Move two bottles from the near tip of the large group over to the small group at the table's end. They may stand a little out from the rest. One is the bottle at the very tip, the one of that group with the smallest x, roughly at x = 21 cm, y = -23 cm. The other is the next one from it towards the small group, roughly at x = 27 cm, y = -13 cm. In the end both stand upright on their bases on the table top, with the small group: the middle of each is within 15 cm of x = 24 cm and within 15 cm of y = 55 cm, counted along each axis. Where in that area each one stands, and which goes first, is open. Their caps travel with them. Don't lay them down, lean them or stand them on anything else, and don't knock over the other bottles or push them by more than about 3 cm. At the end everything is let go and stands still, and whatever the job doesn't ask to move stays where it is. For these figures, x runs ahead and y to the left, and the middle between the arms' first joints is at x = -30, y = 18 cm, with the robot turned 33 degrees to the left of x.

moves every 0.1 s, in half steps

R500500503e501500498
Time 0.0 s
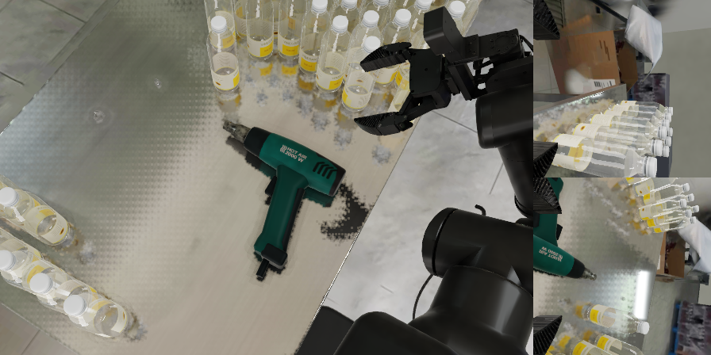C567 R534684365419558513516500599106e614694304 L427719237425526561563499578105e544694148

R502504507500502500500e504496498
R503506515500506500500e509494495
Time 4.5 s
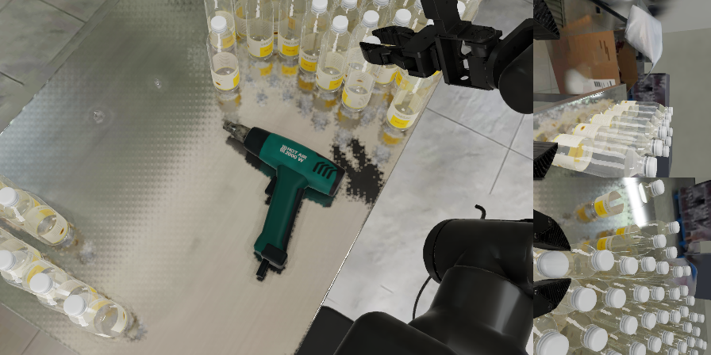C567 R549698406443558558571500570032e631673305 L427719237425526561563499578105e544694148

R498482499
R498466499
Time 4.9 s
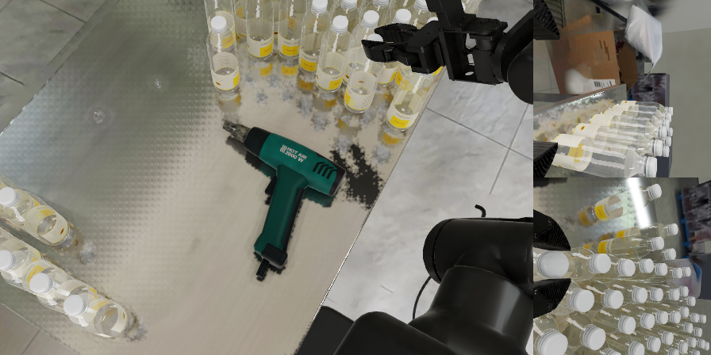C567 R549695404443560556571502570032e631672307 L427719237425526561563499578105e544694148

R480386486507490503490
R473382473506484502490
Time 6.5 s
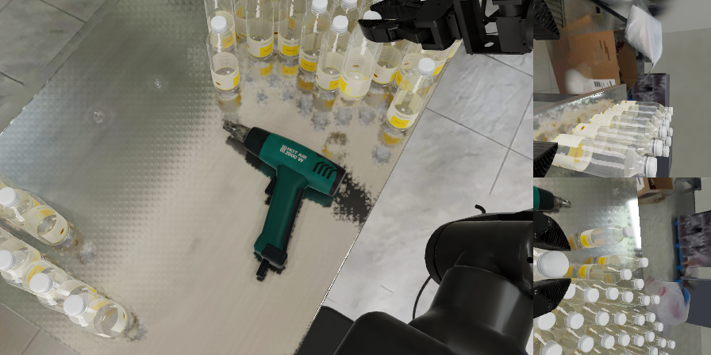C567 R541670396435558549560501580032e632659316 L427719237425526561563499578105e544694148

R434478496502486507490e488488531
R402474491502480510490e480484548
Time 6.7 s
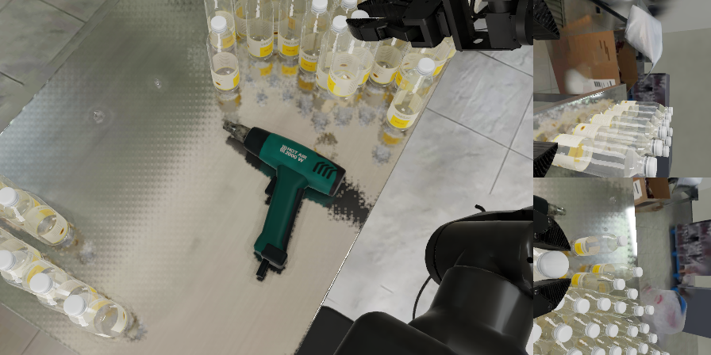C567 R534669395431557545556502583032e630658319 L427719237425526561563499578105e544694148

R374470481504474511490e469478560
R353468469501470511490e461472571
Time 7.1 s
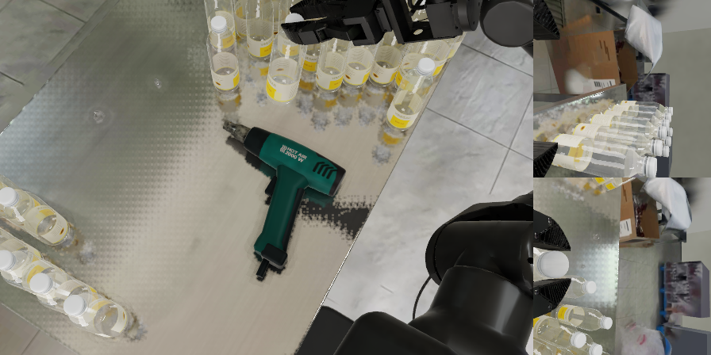C567 R504664388419551528536506593032e622652334 L427719237425526561563499578105e544694148

R323474427496462512490e426454582
R323482411495464509490e416448579
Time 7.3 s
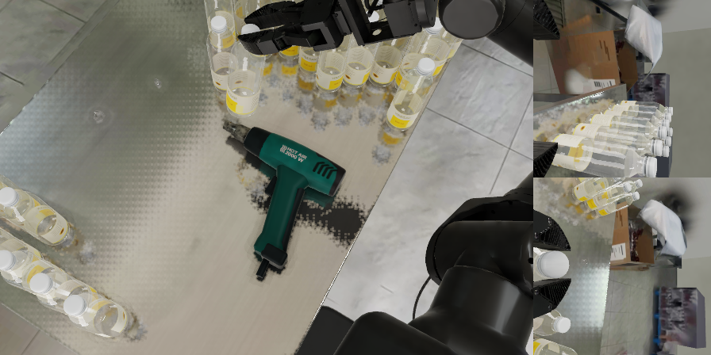C567 R486662380414549516523509597032e614647342 L427719237425526561563499578105e544694148

R329490400494466508490e405442573
R336502391493466505490e396438565
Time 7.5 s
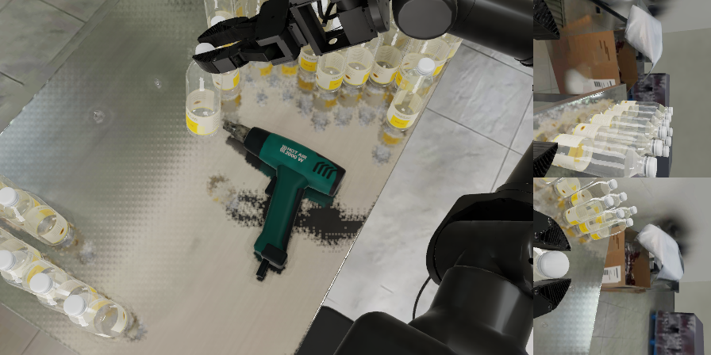C567 R472662372412547507514511598032e607642348 L427719237425526561563499578105e544694148

R349516388493470502490e389436555
R361532385493474497490e382436544
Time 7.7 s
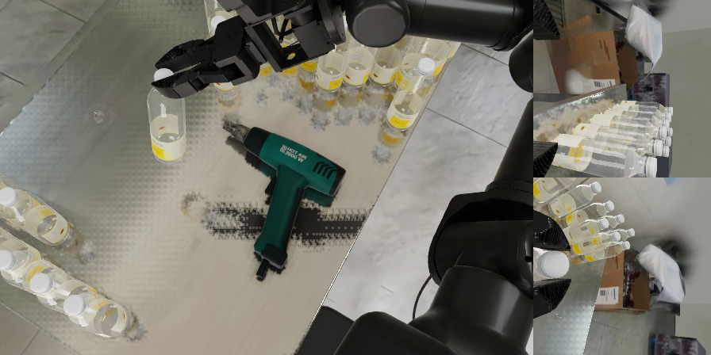C567 R453665358412547494501515599032e593635354 L427719237425526561563499578105e544694148

R376542390495478493490e378434530
R390544401499482494490e379432516
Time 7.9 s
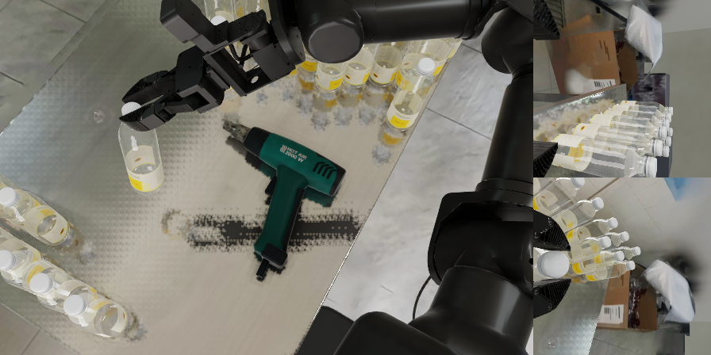C567 R441670346414549486494517598032e580628357 L427719237425526561563499578105e544694148

R403546414503486497490e382436503
R417554428505488494490e385440492
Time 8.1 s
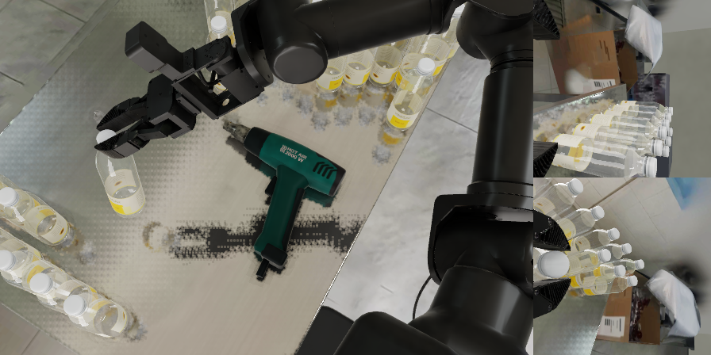C567 R434674339415550483490517598032e571623358 L427719237425526561563499578105e544694148

R427556441508492493490e390446483
R437550454511494496490e398450474
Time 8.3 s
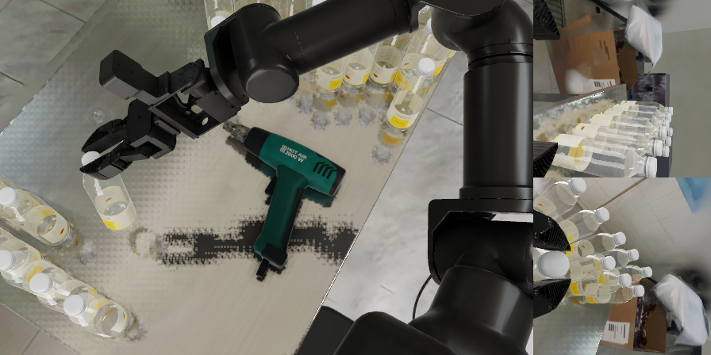C567 R425683332418554482487514598032e557617356 L427719237425526561563499578105e544694148

R446546464514496496490e407456469
R455538476515496497490e418462465
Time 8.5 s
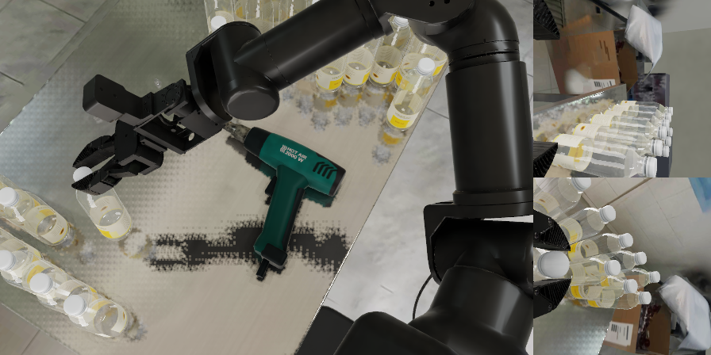C567 R421689328419557483486510599032e548613352 L427719237425526561563499578105e544694148

R459528485514498501490e431468465
R465518492513498503490e442472466
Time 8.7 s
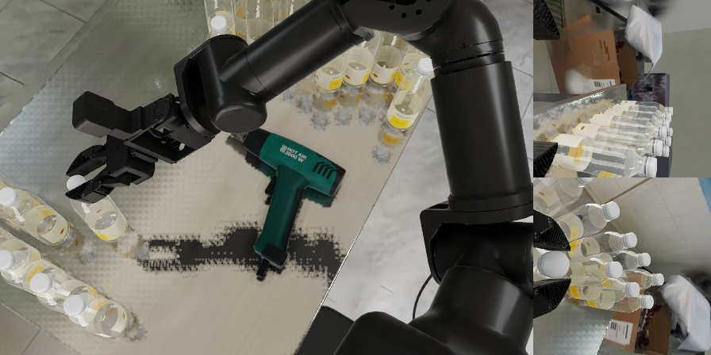C567 R417693327420557485486505599032e541610349 L427719237425526561563499578105e544694148

R473512496512498502490e454478471
R477502500509500502490e469484478
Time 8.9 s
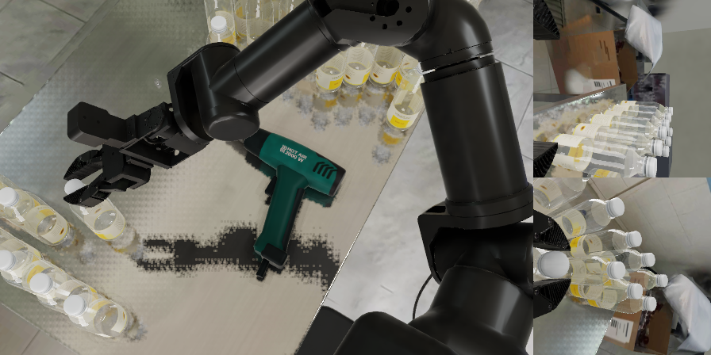C567 R416695327420559487485502599032e537608346 L427719237425526561563499578105e544694148

R483492499505500504490e483490486
R487486500e495494493
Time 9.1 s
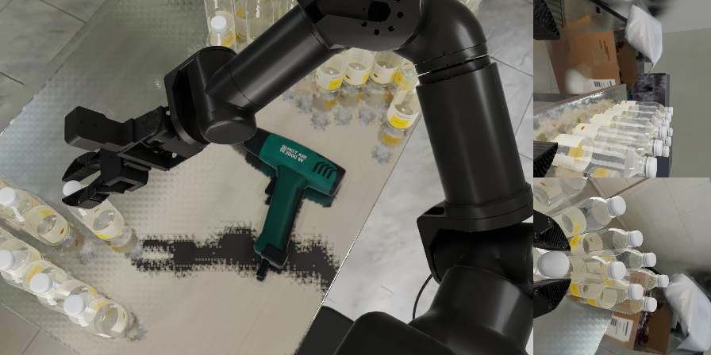C567 R415696326420559488485501599032e535608345 L427719237425526561563499578105e544694148

R490484502
R492482501
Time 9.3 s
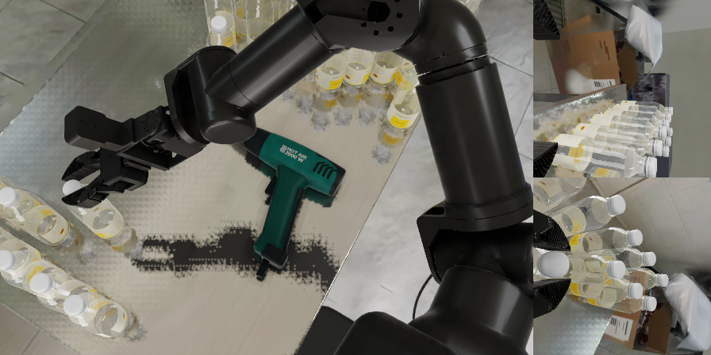C567 R415696327420559488485500599032e535608345 L427719237425526561563499578105e544694148

R491484498
R491484498
R491484498
R493484499
R493484499
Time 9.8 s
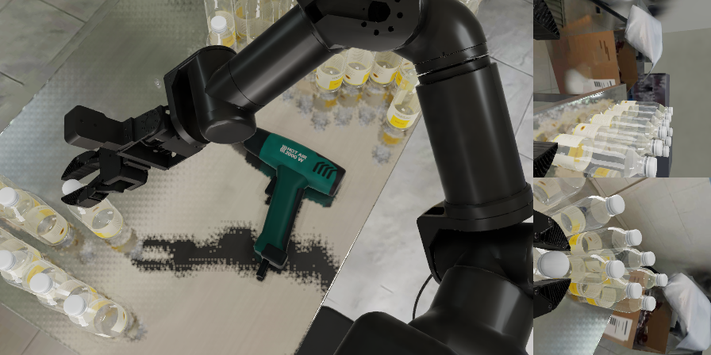C567 R415696327420558488485500599032e535608345 L427719237425526561563499578105e544694148

R493486499
R494488498
R494488498
R494494498
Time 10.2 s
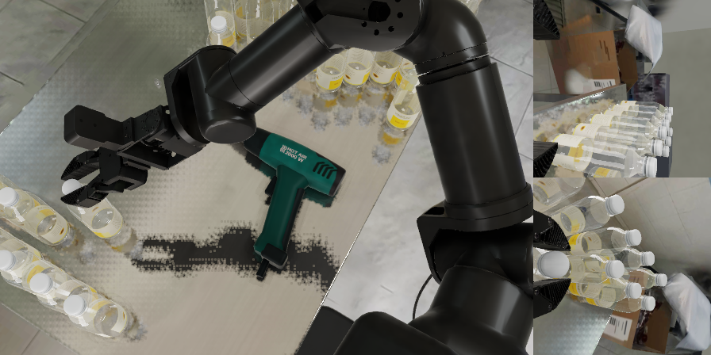C567 R415695327420558488485500599032e535608345 L427719237425526561563499578105e544694148

R494500498
R494508498
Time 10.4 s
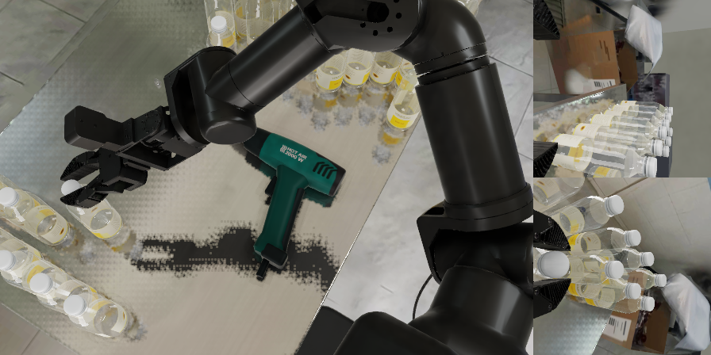C567 R414696327419558488485500599032e535608345 L427719237425526561563499578105e544694148

R496512499
R496510502
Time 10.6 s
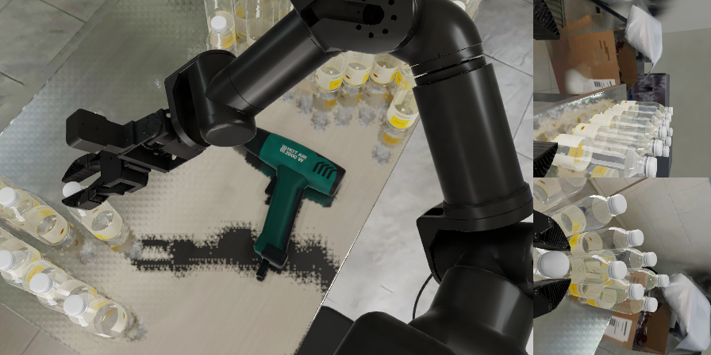C567 R414698326419558487485500599032e534609346 L427719237425526561563499578105e544694148

R496508502
R494504501
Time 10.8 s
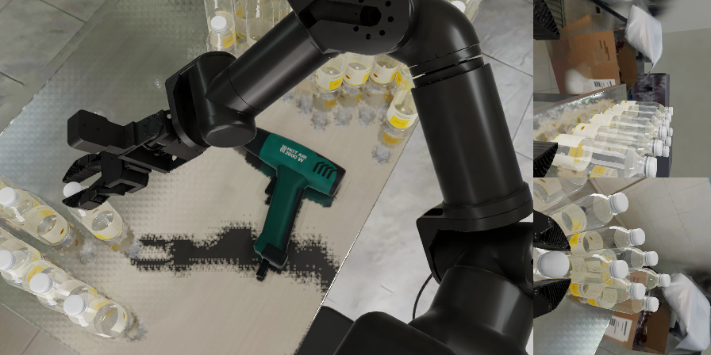C567 R414698327419557488485500599032e534610346 L427719237425526561563499578105e544694148

R497504500
R498504499500500500527
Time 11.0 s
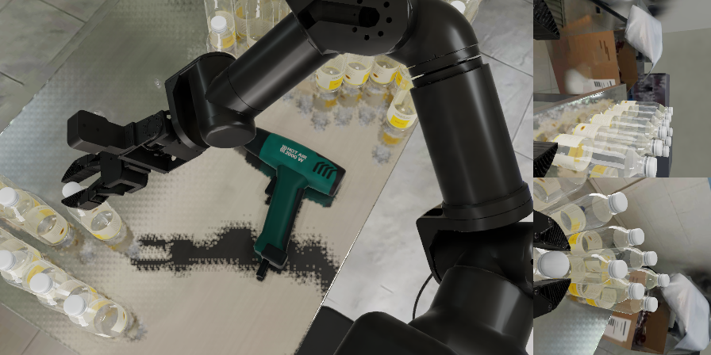C567 R414698327419557488485500599033e534610346 L427719237425526561563499578105e544694148

R500504500501500498527
R501504498501500498522
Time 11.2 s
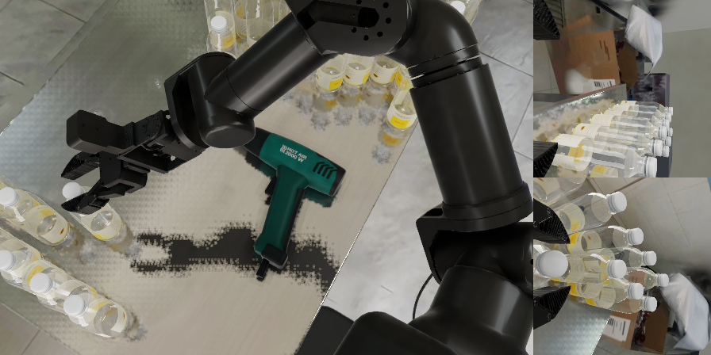C567 R413698327419557488485500599052e534610346 L427719237425526561563499578105e544694148

R503504500501500498509
R503504500
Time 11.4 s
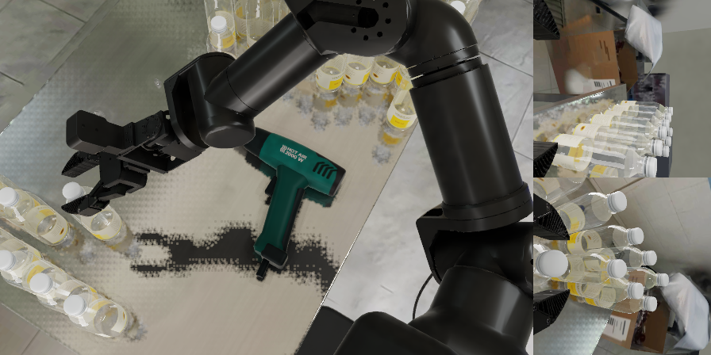C567 R413698327419557488485500599057e533610346 L427719237425526561563499578105e544694148

R503504500
R504504498
R504504498
R511490499
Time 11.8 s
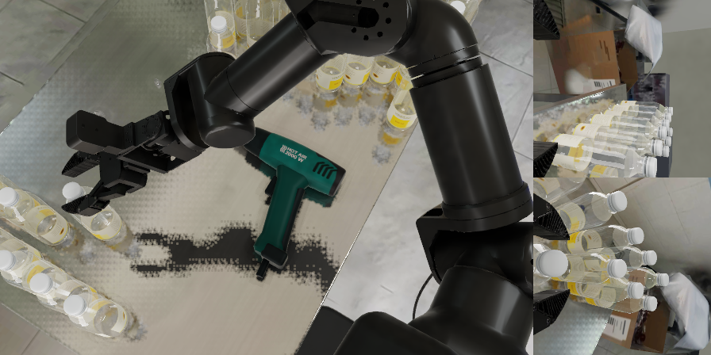C567 R414698327419557488485500599057e534609346 L427719237425526561563499578105e544694148

R522478502
R532462505
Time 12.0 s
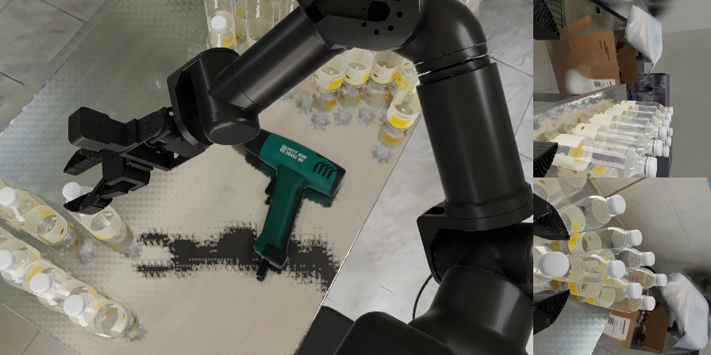C567 R416695327419557488485500599057e537608346 L427719237425526561563499578105e544694148

R539456506
R533458504
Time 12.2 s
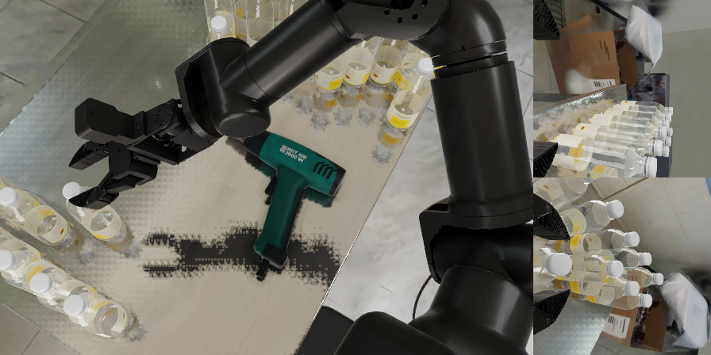C567 R419691328419557488485500599057e541605347 L427719237425526561563499578105e544694148

R526466503
R516484500
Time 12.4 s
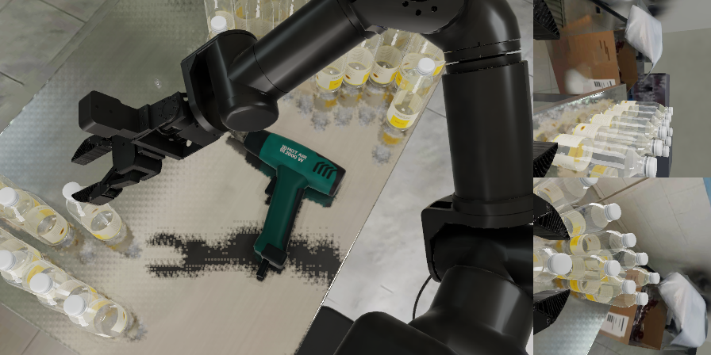C567 R421687328419557488485499599057e544603347 L427719237425526561563499578105e544694148

R508498499
R505506497
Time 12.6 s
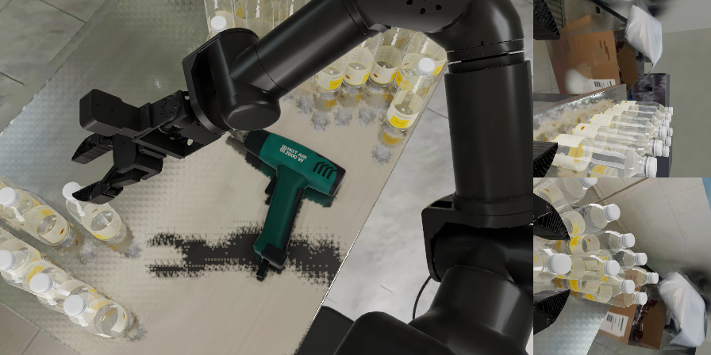C567 R422687328419557488485499599057e545603347 L427719237425526561563499578105e544694148

R504506498
R504504498
R504504498
R504504498
R504504498
R504504498
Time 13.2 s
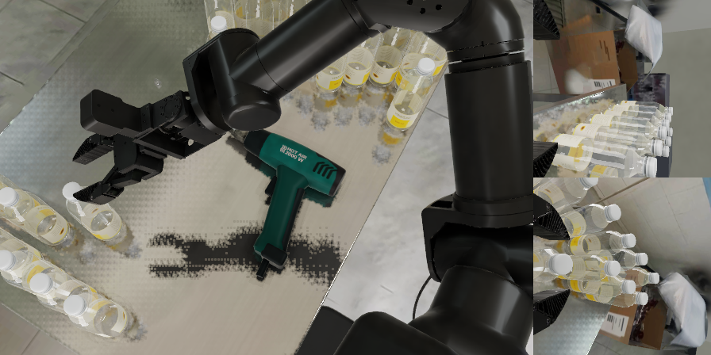C567 R422687328419557488485499599057e545603347 L427719237425526561563499578105e544694148

hold
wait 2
R501498498499500502500e503502503
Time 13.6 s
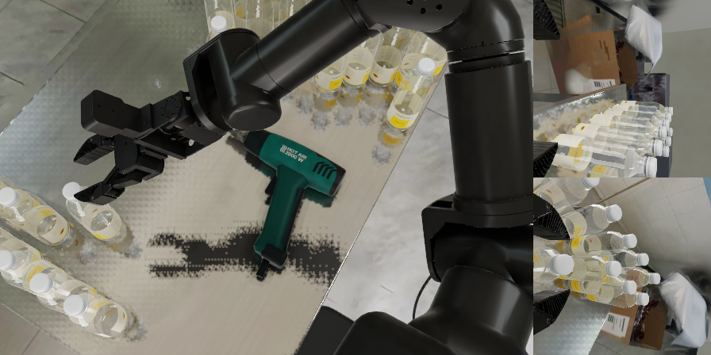C567 R422687328419557488485500599057e545603347 L427719237425526561563499578105e544694148

R501490496497496503500e511508509
R502480491493492505500e521514515
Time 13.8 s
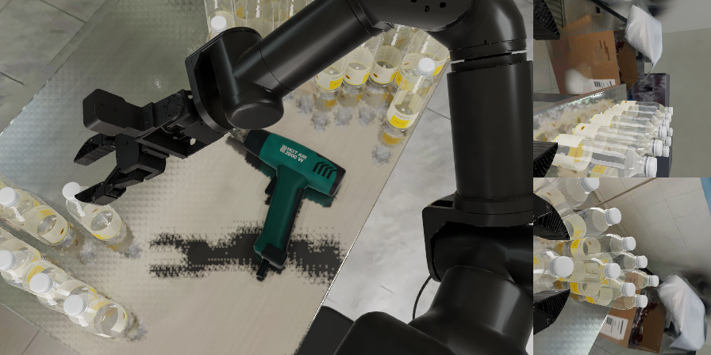C567 R423686327419556485483501598057e547604348 L427719237425526561563499578105e544694148

R505468491491490508500e532520521
R509458495491488511500e544528525
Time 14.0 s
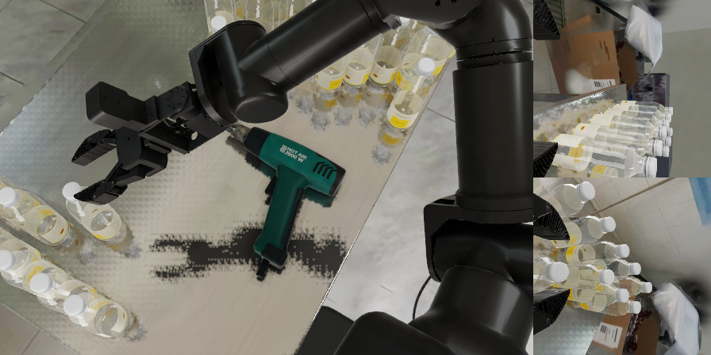C567 R424683326418553480478503598057e551606350 L427719237425526561563499578105e544694148

R515448497490486515500e555536527
R522440502491484518500e565542527
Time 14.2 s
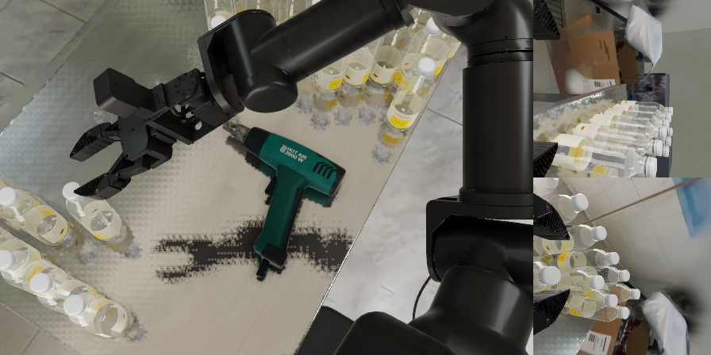C567 R426677326416548473472505596057e557610353 L427719237425526561563499578105e544694148

R531436512493484518500e574550526
R540430527495486519500e585556522
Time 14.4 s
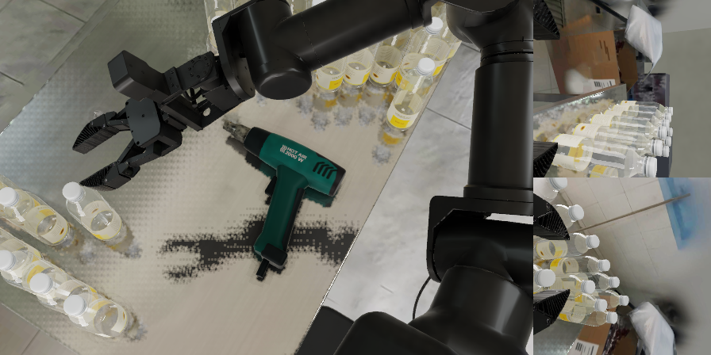C567 R428672326416544469467504594057e562613355 L427719237425526561563499578105e544694148

R551428541496488520500e593564516
R563434559501492521500e599570508
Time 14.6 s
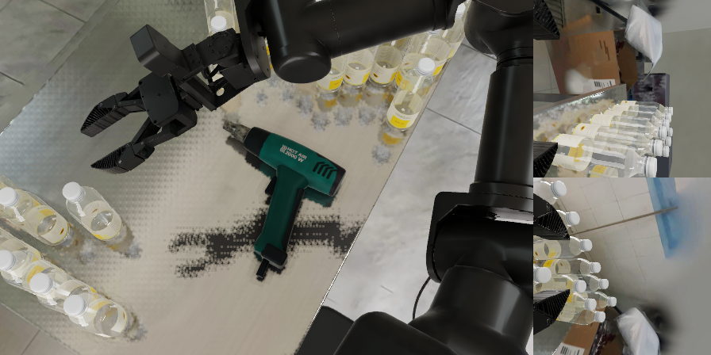C567 R434665330415537464462503592057e572620357 L427719237425526561563499578105e544694148

R576440574504496521500e602574498
R589452590506500518500e605578487
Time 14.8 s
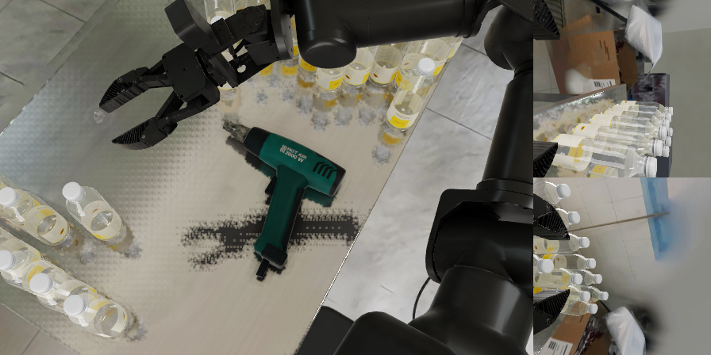C567 R444658340413531462459497591057e585629356 L427719237425526561563499578105e544694148

R604464604509506515500e605580474
R618478615510512510500e607582460
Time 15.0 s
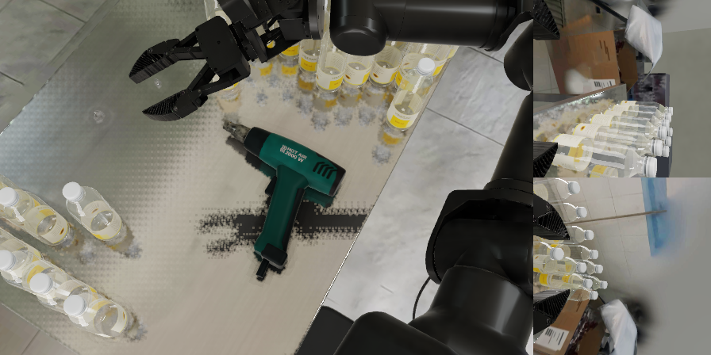C567 R455656350411529465461491592057e596638353 L427719237425526561563499578105e544694148

R634494624511516506500e602580446
R647506624510522503500e596580436
